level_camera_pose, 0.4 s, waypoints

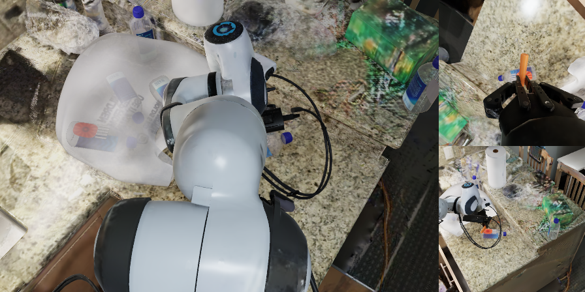R 78 898 591, 20 98 2, -98 20 -8, 18. Camera 1061, 0 85 53, 100 0 0
R519725398520598502402520492018

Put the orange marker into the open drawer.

R496728366531595501424526440000
